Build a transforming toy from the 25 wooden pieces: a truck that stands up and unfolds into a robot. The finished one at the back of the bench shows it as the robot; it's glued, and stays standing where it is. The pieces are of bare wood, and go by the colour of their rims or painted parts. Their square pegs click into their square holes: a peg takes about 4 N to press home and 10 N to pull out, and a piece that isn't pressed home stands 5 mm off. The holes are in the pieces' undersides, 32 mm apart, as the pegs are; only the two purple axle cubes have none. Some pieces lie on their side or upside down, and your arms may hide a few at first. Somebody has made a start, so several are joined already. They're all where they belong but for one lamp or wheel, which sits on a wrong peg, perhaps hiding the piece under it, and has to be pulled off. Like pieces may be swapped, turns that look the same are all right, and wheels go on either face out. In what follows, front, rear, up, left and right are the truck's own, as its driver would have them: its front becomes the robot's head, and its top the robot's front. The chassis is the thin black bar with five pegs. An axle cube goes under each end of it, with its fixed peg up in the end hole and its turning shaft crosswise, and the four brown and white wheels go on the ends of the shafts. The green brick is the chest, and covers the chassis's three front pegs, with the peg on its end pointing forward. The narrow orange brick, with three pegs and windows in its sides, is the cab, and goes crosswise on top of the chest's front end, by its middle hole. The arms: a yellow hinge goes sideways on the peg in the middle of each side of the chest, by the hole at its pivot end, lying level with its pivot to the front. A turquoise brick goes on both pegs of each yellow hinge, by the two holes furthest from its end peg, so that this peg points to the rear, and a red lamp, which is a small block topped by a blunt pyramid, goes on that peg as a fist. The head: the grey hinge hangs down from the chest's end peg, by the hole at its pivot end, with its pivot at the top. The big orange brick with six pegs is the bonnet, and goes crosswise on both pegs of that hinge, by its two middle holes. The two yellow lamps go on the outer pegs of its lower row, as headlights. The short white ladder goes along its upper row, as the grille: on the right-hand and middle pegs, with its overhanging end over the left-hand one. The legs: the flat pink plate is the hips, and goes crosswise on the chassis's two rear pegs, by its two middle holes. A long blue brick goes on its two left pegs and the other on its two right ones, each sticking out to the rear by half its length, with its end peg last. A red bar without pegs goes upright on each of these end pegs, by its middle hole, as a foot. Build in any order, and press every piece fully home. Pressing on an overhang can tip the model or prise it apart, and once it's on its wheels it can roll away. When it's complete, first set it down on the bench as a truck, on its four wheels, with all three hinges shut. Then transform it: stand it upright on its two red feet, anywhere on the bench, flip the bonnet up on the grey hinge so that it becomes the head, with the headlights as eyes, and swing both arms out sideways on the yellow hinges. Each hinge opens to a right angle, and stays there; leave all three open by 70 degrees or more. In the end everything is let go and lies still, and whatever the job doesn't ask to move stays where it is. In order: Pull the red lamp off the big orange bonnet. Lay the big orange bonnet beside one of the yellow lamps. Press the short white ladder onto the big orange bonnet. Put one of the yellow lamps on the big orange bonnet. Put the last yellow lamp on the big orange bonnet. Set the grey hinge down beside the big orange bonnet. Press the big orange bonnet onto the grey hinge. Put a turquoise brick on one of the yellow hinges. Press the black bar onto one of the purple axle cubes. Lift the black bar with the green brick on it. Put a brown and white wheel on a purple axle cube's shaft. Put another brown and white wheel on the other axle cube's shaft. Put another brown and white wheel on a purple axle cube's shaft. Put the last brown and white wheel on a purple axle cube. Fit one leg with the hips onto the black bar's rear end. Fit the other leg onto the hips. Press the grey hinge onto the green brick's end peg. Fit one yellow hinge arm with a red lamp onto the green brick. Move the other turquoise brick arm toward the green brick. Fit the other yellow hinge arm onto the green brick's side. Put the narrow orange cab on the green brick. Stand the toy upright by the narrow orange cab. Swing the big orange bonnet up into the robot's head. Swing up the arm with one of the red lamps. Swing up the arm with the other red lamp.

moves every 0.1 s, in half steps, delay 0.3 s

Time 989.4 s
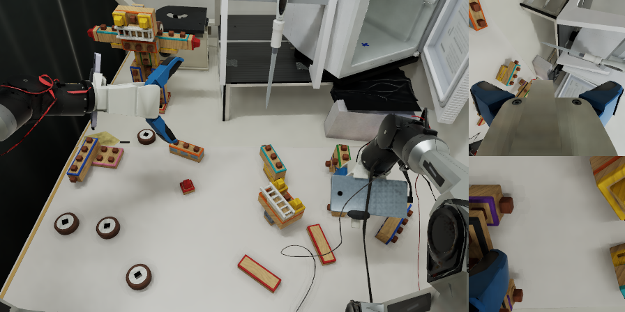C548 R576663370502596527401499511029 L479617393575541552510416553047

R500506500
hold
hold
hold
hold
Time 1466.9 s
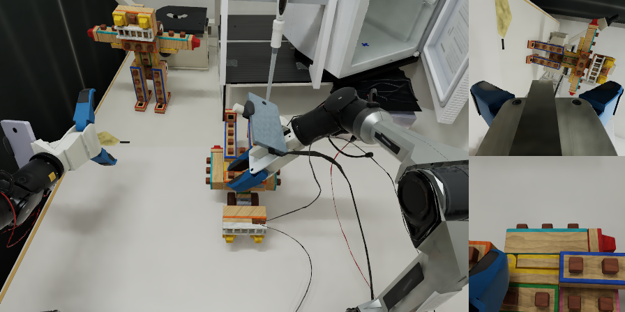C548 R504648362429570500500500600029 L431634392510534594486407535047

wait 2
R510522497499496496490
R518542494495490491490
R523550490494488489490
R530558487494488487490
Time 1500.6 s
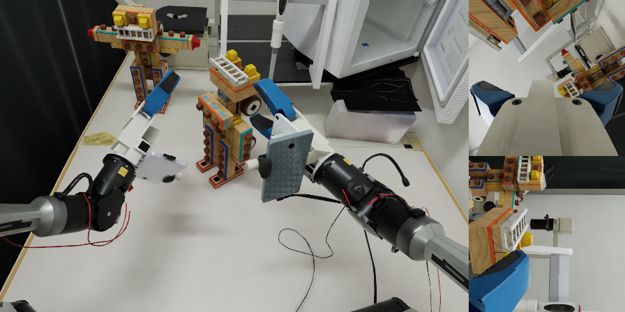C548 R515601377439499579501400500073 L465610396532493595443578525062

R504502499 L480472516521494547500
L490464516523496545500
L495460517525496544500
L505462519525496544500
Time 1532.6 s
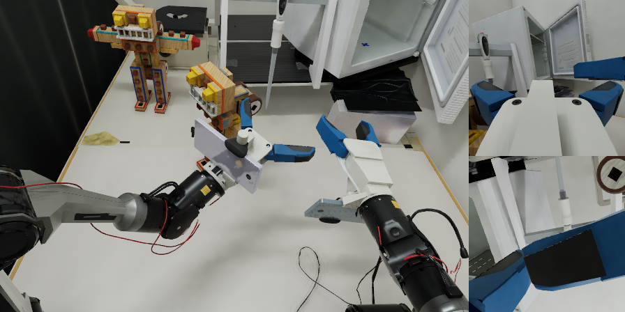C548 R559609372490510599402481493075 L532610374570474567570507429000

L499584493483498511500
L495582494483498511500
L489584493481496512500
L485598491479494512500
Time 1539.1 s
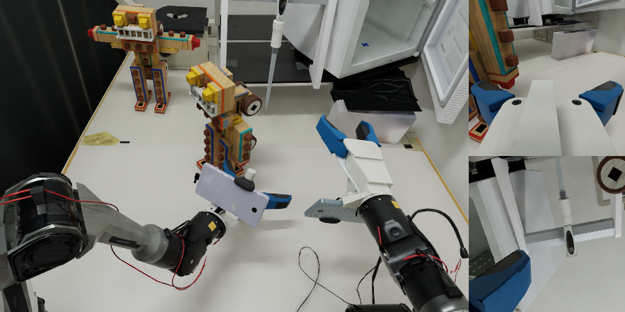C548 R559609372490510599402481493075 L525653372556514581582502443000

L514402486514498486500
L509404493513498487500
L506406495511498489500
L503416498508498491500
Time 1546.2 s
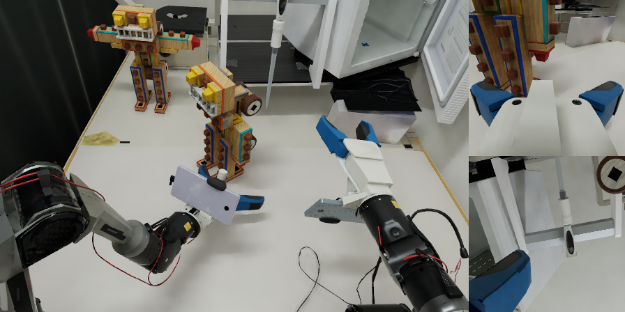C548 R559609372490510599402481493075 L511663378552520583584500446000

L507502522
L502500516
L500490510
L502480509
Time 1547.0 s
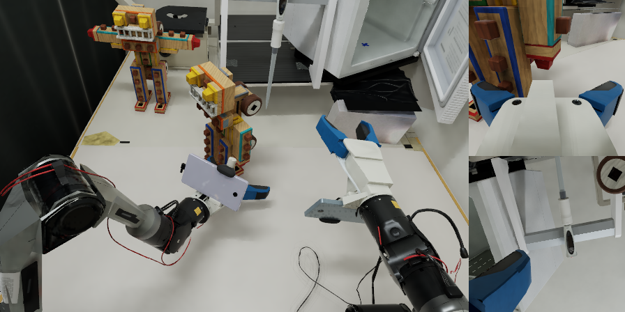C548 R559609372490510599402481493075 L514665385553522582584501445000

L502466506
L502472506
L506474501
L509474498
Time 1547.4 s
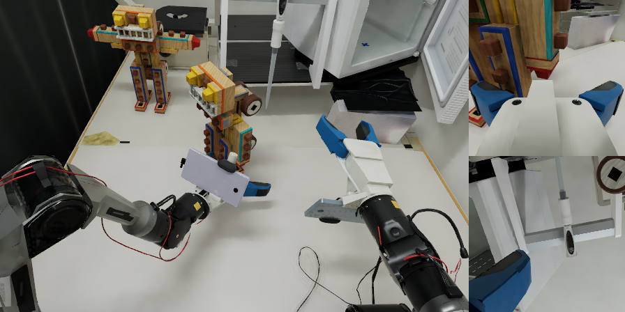C548 R559609372490510599402481493075 L514662385554522581583502445000

L514472492
L517470486
L522468483503500495500
L522466480505500493500
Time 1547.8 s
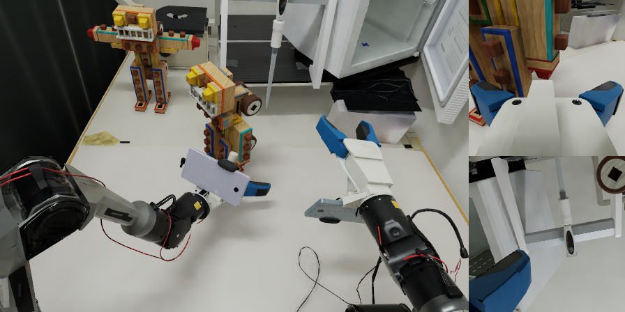C548 R559609372490510599402481493075 L514662385553523582584502445000

L527460476508502494500
L526456475509500493500
L528448471513500490500
L532442467514502489500
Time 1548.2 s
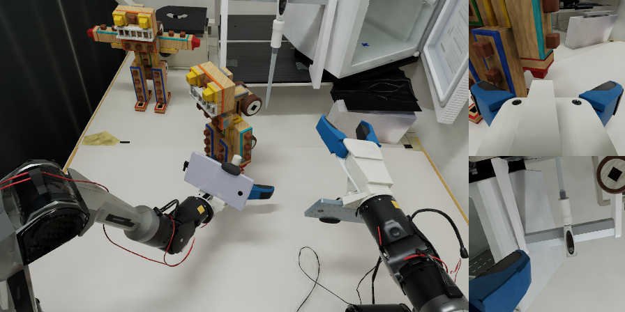C548 R559609372490510599402481493075 L516661382553523582584501446000

L532434467514502489500
L531428468517500489500
L531420468517500489500
L529412469517500486500
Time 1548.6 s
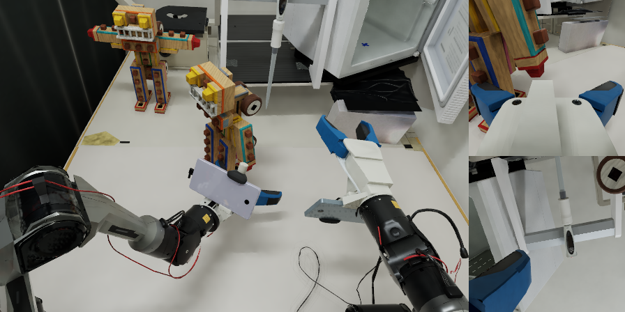C548 R559609372490510599402481493075 L520658377554520582583501445000

L527404473516500485500
L527398479518500484500
L522392485518500484500
L517388489518498484500
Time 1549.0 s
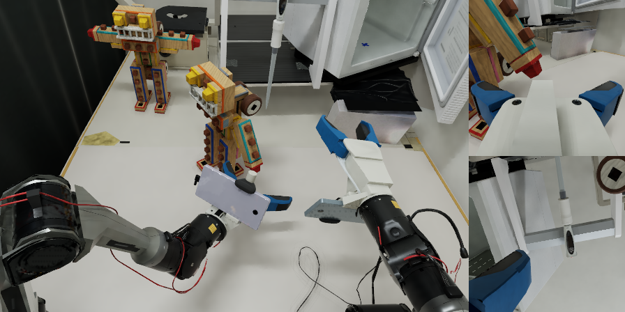C548 R559609372490510599402481493075 L525653370556514582582502443000

L510388497516496485500
L506392501513496487500
L501406507510496490500
L498420507505496491500
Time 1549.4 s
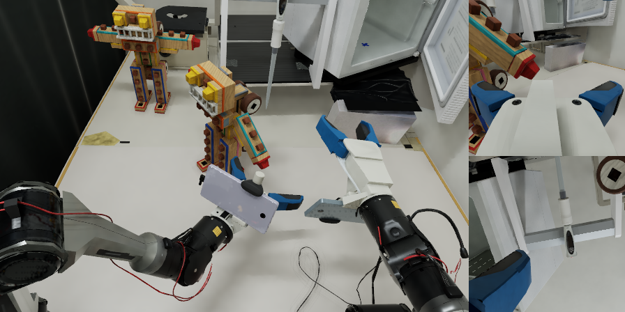C548 R559609372490510599402481493075 L529643366559507581581503441000

L498436507502498493500
L498446507
L498456504
L495464507
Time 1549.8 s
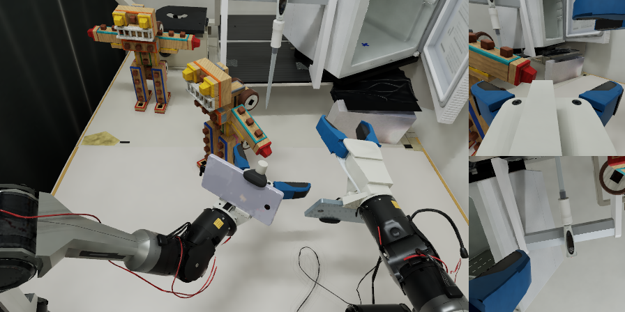C548 R559609372490510599402481493075 L530631366558501582582502442000

L495480509
L494492512
L486502498
L477512487
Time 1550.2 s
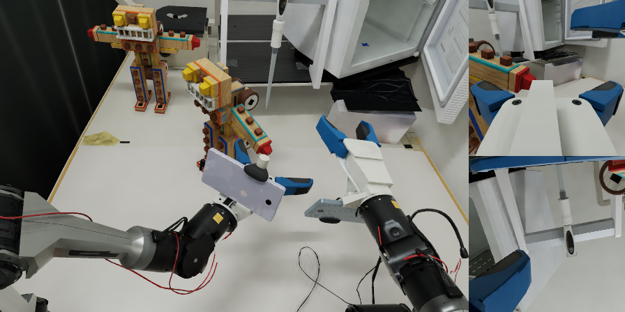C548 R559609372490510599402481493075 L530628366559501581581502441000

L479510489
L479504483
L476498483
L472494481
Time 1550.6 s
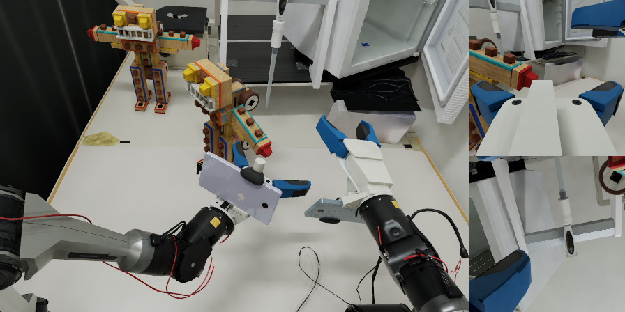C548 R559609372490510599402481493075 L529630364559501581581502441000

L472486487501494494500
L479484486501496494500
L485488484
L488488481
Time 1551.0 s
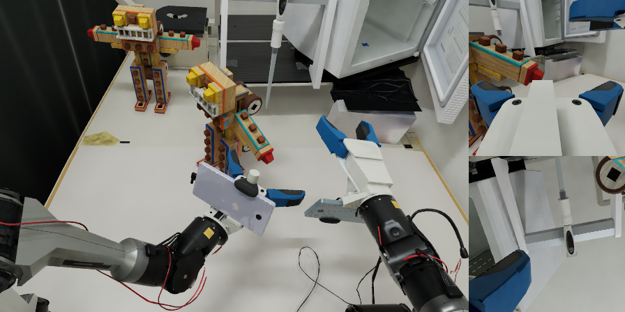C548 R559609372490510599402481493075 L527632362559501581581503441000

L486490483
L488490484
L491490489
L495490494
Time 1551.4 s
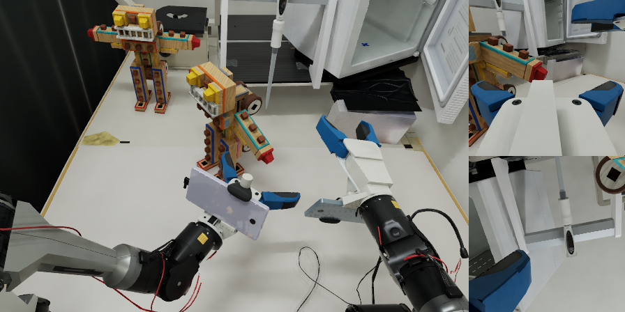C548 R559609372490510599402481493075 L523632359557500582582503443000

L496488495
L498488497
L498490497
L498490497
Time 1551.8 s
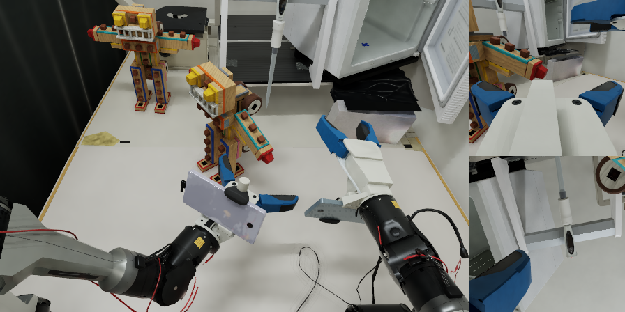C548 R559609372490510599402481493075 L522632358557500582582503443000

L498492497
L499494498
hold
hold
hold
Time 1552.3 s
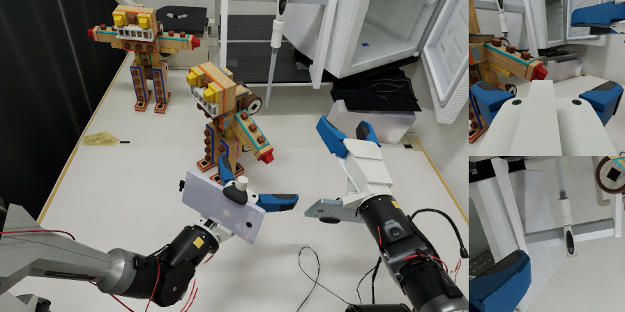C548 R559609372490510599402481493075 L522631358557499582582501443000

hold
L493512508494508505500
L485524517490518510500
L483536521486524514500
L485544517485530517500
L488546514484530518500
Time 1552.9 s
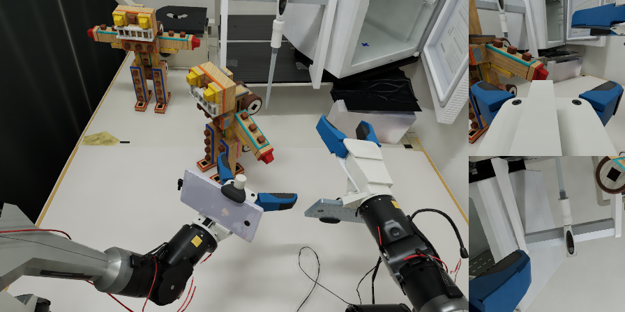C548 R559609372490510599402481493075 L521631359558501581581501442000

L487548513484532518500
L514540524488522514500
L540532535495512509500
L556520542498506504500
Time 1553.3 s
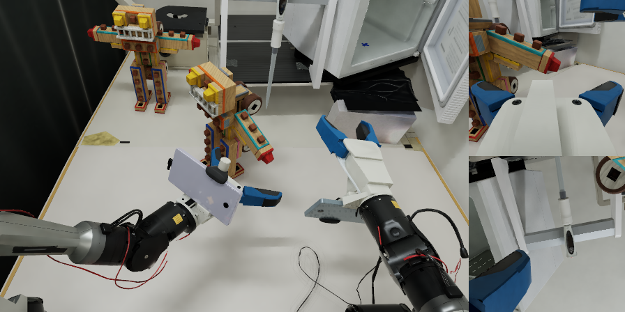C548 R559609372490510599402481493075 L517636363568511572573500431000

L554520546
L537516534
L524514524
L511502514
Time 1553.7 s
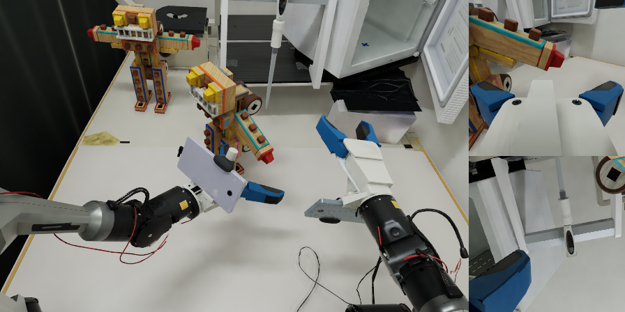C548 R559609372490510599402481493075 L523640368573516567568500426000

L506492508
L504480505
L502468503
L501464504501502502500
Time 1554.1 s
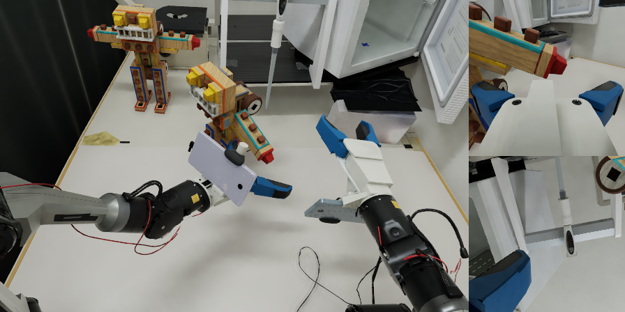C548 R559609372490510599402481493075 L526640371573516566567500426000

L502466503
L504464505
L504458505
L503456508
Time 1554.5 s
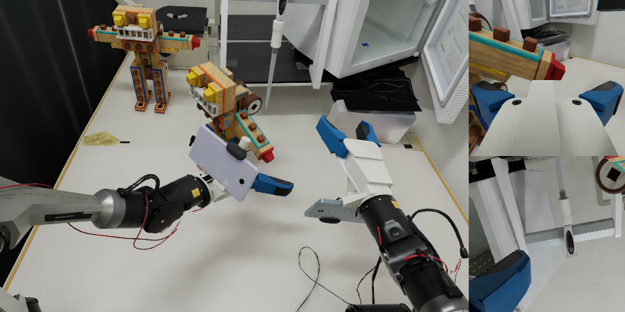C548 R559609372490510599402481493075 L527637371573518565567500425000

L503454508
L503456508
L503458508
L503464508
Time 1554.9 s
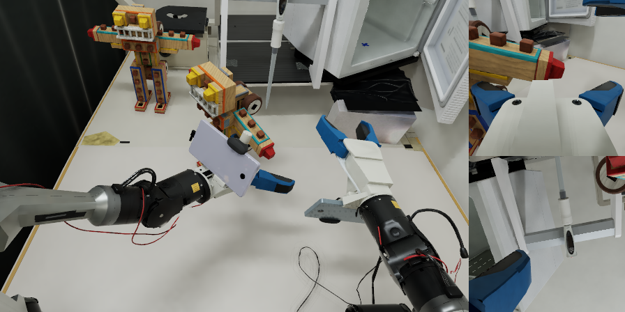C548 R559609372490510599402481493075 L527635371574519565566500425000

L503470508
L504484505
L503494508
L493500498
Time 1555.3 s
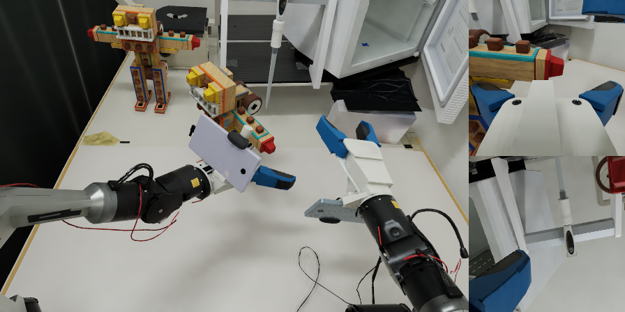C548 R559609372490510599402481493075 L527632371573520565566500425000

L482508486
L474508480
L471502477
L477494480
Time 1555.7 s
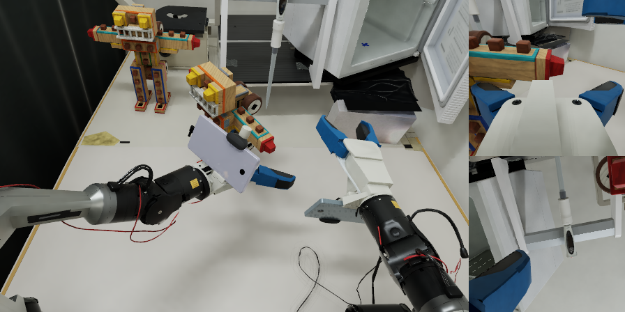C548 R559609372490510599402481493075 L526632371573518565567500425000

L482494484
L486496486
L487496487
L487496487
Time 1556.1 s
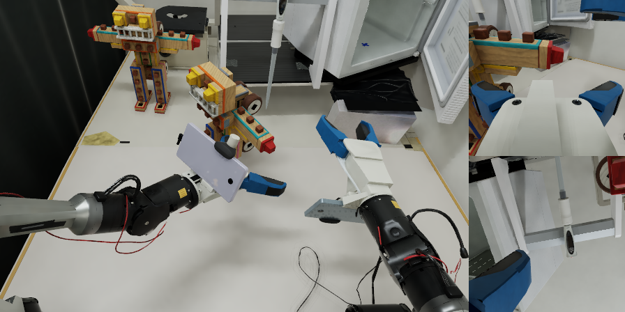C548 R559609372490510599402481493075 L521633367573518566567500426000

L489496489
L491498489
L495500491
L499500496
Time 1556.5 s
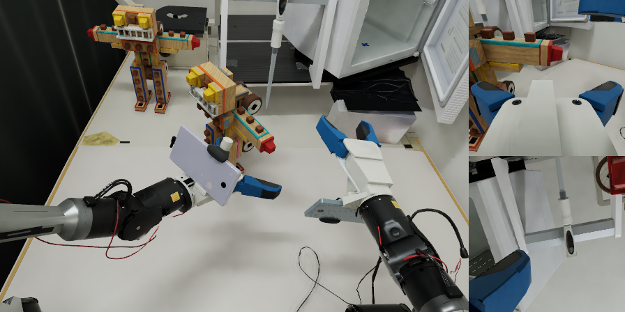C548 R559609372490510599402481493075 L519632365573517566567500426000

hold
hold
hold
L484496487501502502540
